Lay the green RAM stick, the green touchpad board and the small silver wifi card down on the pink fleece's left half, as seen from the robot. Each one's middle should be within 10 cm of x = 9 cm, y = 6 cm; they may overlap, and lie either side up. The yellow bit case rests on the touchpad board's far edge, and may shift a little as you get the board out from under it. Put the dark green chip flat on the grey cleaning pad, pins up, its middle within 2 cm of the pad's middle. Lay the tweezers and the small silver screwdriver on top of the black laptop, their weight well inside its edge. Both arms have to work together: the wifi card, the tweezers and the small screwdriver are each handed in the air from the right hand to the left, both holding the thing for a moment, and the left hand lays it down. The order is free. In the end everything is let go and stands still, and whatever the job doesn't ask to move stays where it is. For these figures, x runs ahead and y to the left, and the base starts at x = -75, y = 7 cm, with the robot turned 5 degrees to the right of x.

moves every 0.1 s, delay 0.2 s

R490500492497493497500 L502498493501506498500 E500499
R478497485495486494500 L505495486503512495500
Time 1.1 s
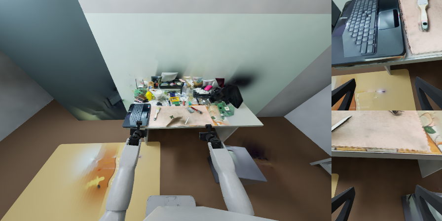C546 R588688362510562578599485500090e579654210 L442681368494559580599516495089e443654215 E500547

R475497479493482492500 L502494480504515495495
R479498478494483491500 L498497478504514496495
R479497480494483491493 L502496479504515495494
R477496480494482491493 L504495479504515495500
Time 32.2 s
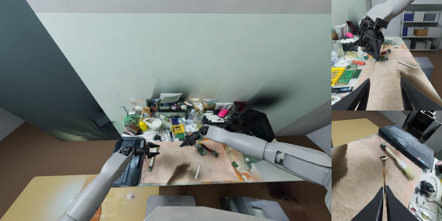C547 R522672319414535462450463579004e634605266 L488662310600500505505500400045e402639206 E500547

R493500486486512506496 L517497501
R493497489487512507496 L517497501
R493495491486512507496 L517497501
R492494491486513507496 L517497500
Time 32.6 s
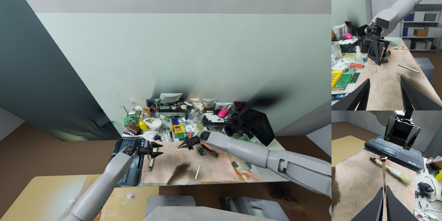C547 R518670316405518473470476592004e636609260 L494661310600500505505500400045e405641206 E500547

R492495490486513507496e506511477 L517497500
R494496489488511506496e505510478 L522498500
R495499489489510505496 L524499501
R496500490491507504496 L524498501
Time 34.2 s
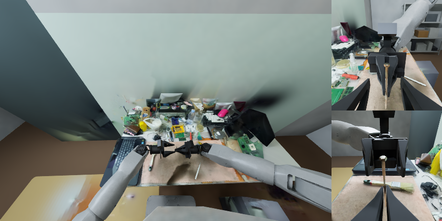C547 R513667311400500497497500600004e638614249 L513659311600500505505500400045e414646210 E500547

hold
hold
L504502500
L506502500
L508502500
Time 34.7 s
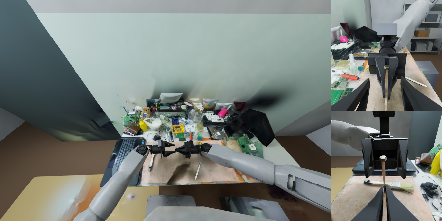C547 R513667311400500497497500600004e638614249 L514659311600500505505500400045e415646210 E500547

L505502501500500500460
L502501501500500500460
L500501501500500500469
L499501500499500500489
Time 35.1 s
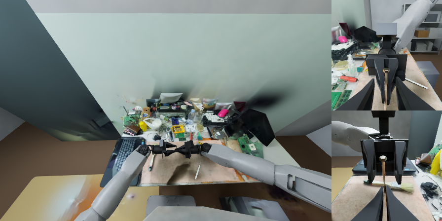C547 R513667311400500497497500600004e638614249 L516660311600500504504500400011e416646211 E500547

L499501501499500500495
L499501500500500500495
L500501500500500500495
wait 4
R500500500500500500526 L500501501
R500501501500500500526
R515501501501500498521 L488501501500500502495
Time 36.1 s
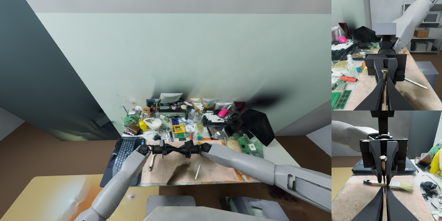C547 R513667311400500496496500600018e639613249 L516660311600500504504500400006e416646211 E500547

R530502501502499497500 L477500500500501504495
R536503502502499496500 L474501500500501505495
R527505502505498492500 L468506502500501511495
R517507498507495488500 L467509502500501515495
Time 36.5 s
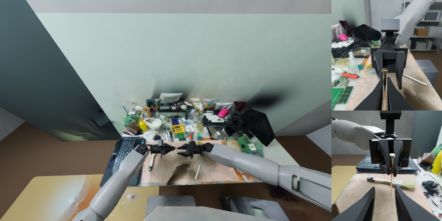C547 R521667309400503493493499600029e642611248 L510661313600504505505500400006e412644211 E500547

R508503500505496491500 L477506500501501512495
R506501498505496492500 L474506502501501512495
R509505495507495489500 L470507504500501515495
R507504495505496492500 L477504503500501512495
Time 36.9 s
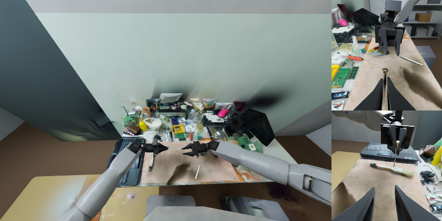C547 R526669308403519486484491598029e646605247 L498665313597524504504500400006e401639213 E500547

R511503500505497491500 L473505503501501513495
R511505497507496489500 L469507504501502516495
R508503498506497492500e505495497 L478504502500502512495
R509502498505497492500e505495497 L474503504500501512495
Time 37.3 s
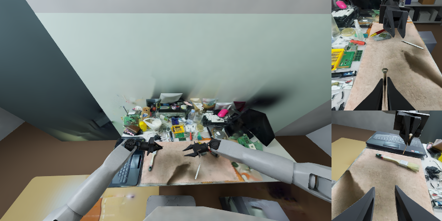C547 R529672306407532482476486596029e648603248 L489668315592540503503500400006e395634214 E500547

R510506497506495488500 L469506504500501515495
R507506493504495491500 L477505501501502512495
R508503496505496492500 L473504503501502513495
R510504497508495489500 L469507504500502515495
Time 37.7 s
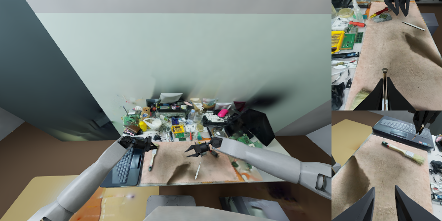C547 R532673304413544478468483593029e650600247 L478670316583556502502500400006e388629217 E500547

R508502498506496491500 L477504503500501512495
R508502498505496492500 L474503504501501512495
R511505496507495489500 L470506503500501515495
R508504496505496492500 L477504503500501512495
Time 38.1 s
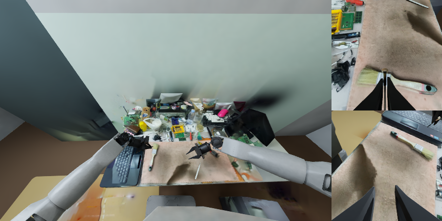C547 R536675302421557477460480589029e651597247 L468673318572569502501501400006e382623220 E500547

R508502497506496492500 L474504504500501513495
R510504496507495489500 L469506504500502516495
R508503496505496492500 L477504503500502512495
R507501498505496492500 L475502505501501511495
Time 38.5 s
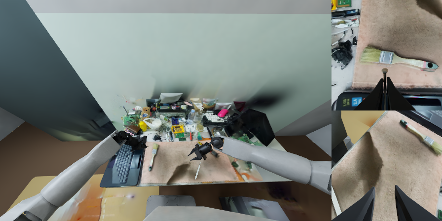C547 R540677299433570476449480584029e652595248 L458677319557582500500500400006e378618222 E500547

R510505496507495489500 L469506505500501515495
R507503497506496492500 L475505503500501512495
R506502497506496493500 L474503505500501512495
R511505496507495489500 L468506505500501515495
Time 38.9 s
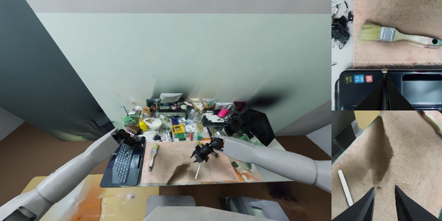C547 R543678297443579477441480578029e653593248 L448679320542591499498500400006e375614225 E500547

R508504496505496491500 L474505504500501512495
R506502497506496492500e500501498 L474503506500500512495
R509504497508494489500e500502498 L469507504500500516495
R506503496505496493500 L476505504500501512495
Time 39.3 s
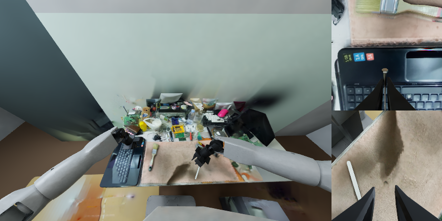C547 R548680297458589481432483571029e654592248 L436682322523597500497500400006e373611228 E500547

R505504493504496493500 L475504505500501511495
R509506493506495490500 L469507505500501515495
R506504495506496492500 L475505504500500512495
R505502495506495492500 L487514502499500506495
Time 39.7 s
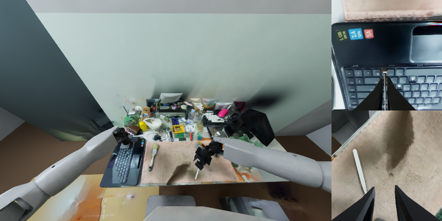C547 R552683294470594485426487566029e654592248 L427685324506600500496500400006e372609230 E500547

R510504497508494489500 L494526501
R510504495509493487500 L496525500
R509505493508493488500 L504517498
R506509494507493490500 L504507498500500500519
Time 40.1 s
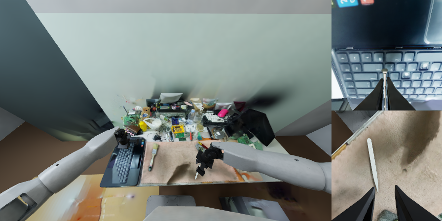C547 R557684292487599492419494558029e653592248 L421691326500600500497500400006e373609232 E500547

R505513497507495491500e494515496 L501503498500500500519
R501519499504497495500e493519493 L501502497500501500516
R497525496 L501501498
R497524490 L501491498
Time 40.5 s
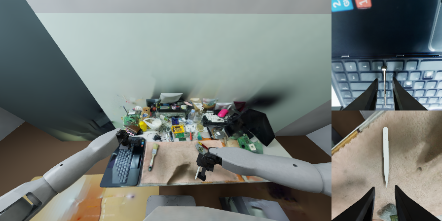C547 R559688292500600501414499551029e652596248 L422693325500600500497500400023e374611232 E500547

R499515498 L501481498
R498506501 L501476498
R498502505 L498478500
R497500502e499505495 L499483499
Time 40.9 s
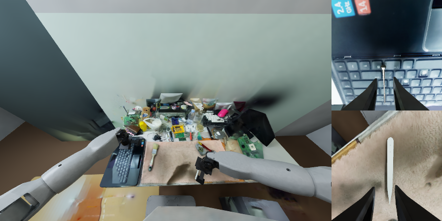C547 R559694288501600498414502551029e651599247 L423688325501600500496500400023e373610232 E500547

R498500502e499505495 L501487499
R498501501 L502488500
R499504494 L501489500
L501490500
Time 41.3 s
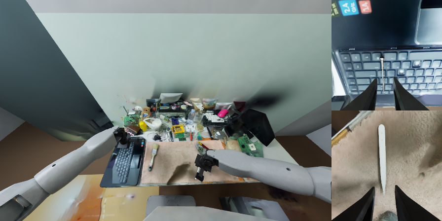C547 R559694289501600500414501551029e650600246 L422683324500600499496499400023e371607231 E500547

R499499504 L501490500
R499500503 L500490500
L500491500
L500495500
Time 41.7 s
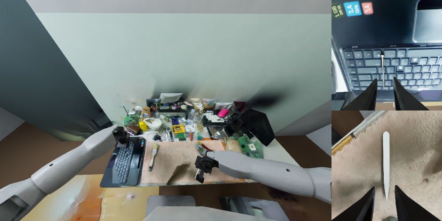C547 R559694290500600500414500551029e650600246 L423680324500600499496499400023e370606231 E500547

L501498500
L502499499
L502498500
L501498500
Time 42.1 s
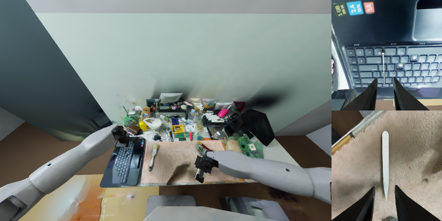C547 R559694290500600500414500551029e650600246 L422679324500600499496499400023e370605231 E500547

L502499500
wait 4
R499502499
R498505499
R497507498500499500500
R497508499
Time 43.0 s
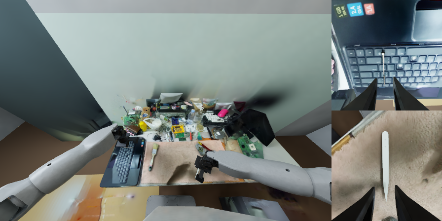C547 R559695290500600500414500551029e650600246 L422679324500600499496499400023e370605231 E500547

R498508499
R499507498
R500506498
R500506499
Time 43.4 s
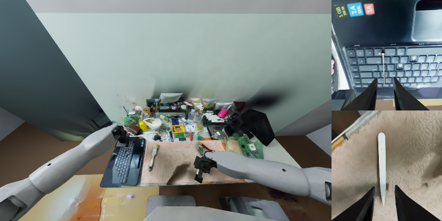C547 R558697290500600500414500551029e649602247 L422679324500600499496499400023e370605231 E500547

R500507499
R500506499
R500505499
R500505499
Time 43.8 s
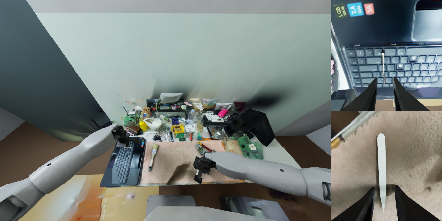C547 R558699290500600500414500551029e648603247 L422679324500600499496499400023e370605231 E500547

R500506499e498506496
R500500500
R500500500
R500499501
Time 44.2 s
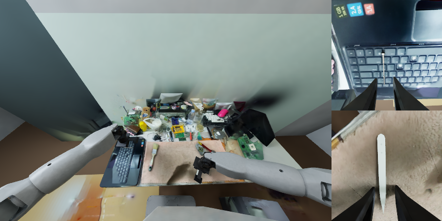C547 R558700290500600500414500551029e648603246 L422679324500600499496499400023e370605232 E500547

hold
R500498500 L500500501
R500498500 L501501502
R501498500500500500470
R501499500500500500470
R500499501500500500483
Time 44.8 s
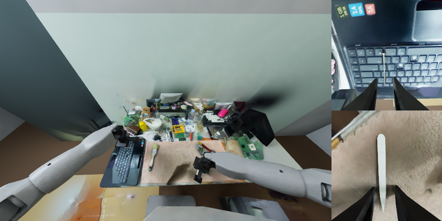C547 R558699290500600500414500551017e648604246 L422678325500600500496500400023e370605232 E500547

R499499500500500500493
R499500500500500500493
R499500500500500500493
R499493500 L512498497500500493500
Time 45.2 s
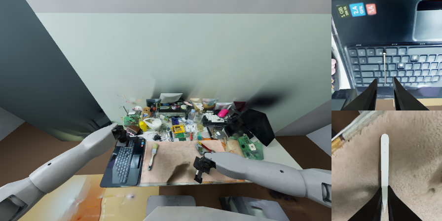C547 R558699290500600500414500551008e648603246 L423678325502600500496500400023e370605231 E500547

R500486500 L525495495500499486500
R498474501498502503493 L530494494500499484500
R495464503497503506493 L530498490499500485500
R499470507499503504493 L523501490499501489500
R495483507496505507493 L524499492499500488505
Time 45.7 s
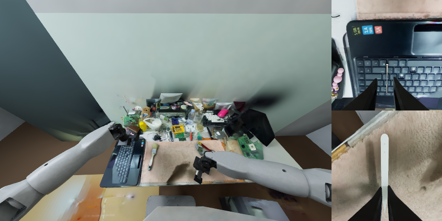C547 R555690290495600497415497553008e650601246 L433675324521598500498500400023e371607229 E500547

R488491506491508513493 L528496494500500485505
R484493507490509516493 L534494492500499483505
R487494508491509514493 L535497489500500483500
R486494507490508514493 L535497488499500483500
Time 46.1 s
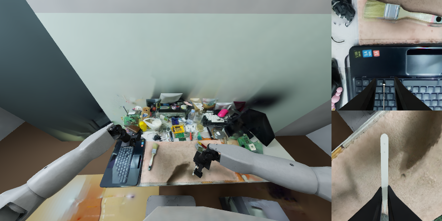C547 R550684293478597490421489560008e651599246 L441672324538593501499502400028e372610227 E500547

R486494507490508515493 L534497489499500482500
R486494509491509515493 L534495492500499482500
R485494508491509515493 L534496492500499483500
R485494506490509515493 L534497490499499483505
